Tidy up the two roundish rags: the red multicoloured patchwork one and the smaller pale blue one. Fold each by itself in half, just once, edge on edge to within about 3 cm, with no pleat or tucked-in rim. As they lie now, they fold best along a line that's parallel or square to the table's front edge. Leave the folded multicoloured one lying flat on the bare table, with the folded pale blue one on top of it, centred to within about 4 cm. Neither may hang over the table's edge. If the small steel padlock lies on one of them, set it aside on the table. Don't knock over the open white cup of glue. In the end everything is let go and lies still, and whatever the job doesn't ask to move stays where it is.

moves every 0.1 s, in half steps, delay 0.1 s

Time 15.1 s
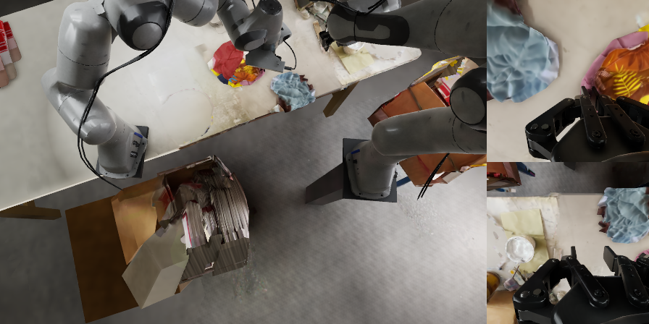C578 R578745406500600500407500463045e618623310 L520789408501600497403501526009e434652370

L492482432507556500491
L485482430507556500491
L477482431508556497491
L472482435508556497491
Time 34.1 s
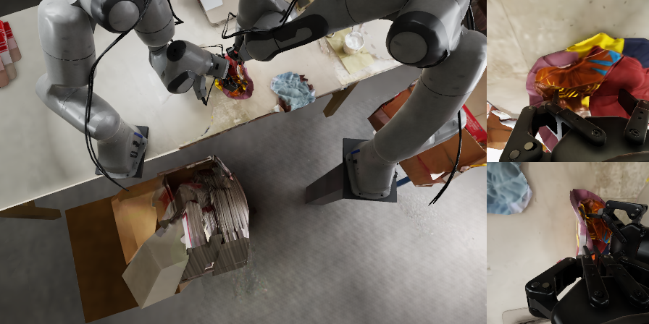C578 R497762401487599495408486463009e593637351 L492787399551584519463501593088e420644374

R496500498502500492491 L429438535497524509500
R493500497503500491491 L428446550498526511500
R494500499505500487491 L424452565501528512500
R494500502506502484491 L428458572502530513500
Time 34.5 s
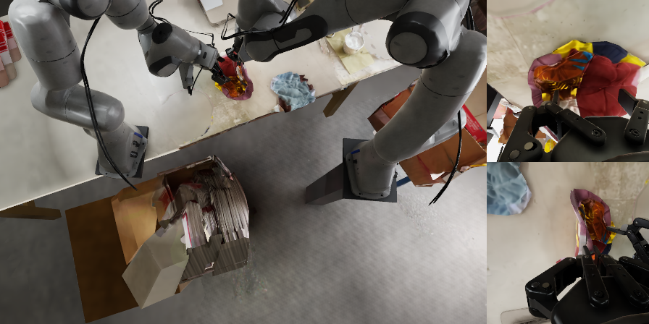C578 R497762400487599494408486462009e593637351 L483779402552585511475503597088e403638375

R495500506507502483491 L441466570501530512500e251548566
R495502511507504485491 L464468564502522506500e282556558
R495504513507504485491 L468454576501528502500e247588556
R496506515506504484491 L463442591501532497500e233610544
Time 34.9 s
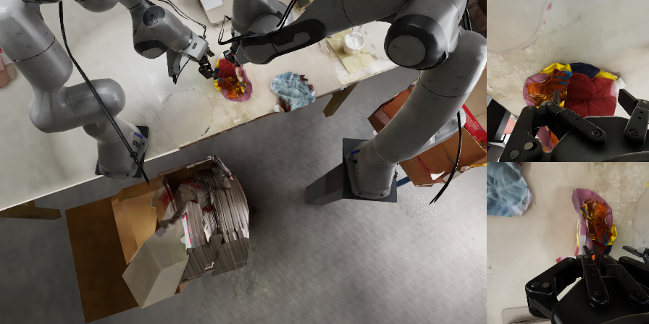C578 R496761398492600496408491462009e592637350 L472778406544590504485503599088e380638378

R493506515506502484491 L464436596498536494500e250618530
R484508511508502477491 L462430597495538489500e279624515
R474512508512504472491 L466432587490538490500
R467516506513504469491 L471438571490536490500
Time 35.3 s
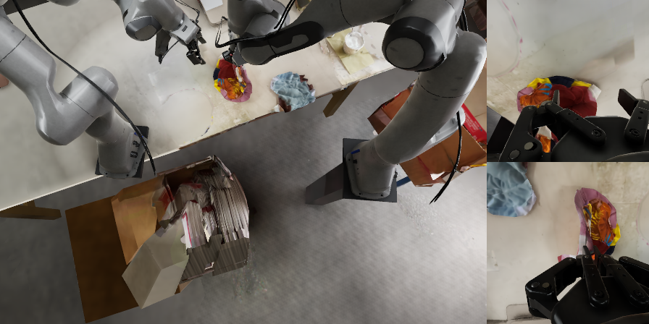C578 R496760398498600498408498461009e590638350 L461773417538592498501502600088e352647380

R457518505515504465491 L472442565491536494500
R454520508515504463491 L468444566492538496500
R455520512518504463491 L464446567493536497500
R451524514520504462491 L457446571494536499500
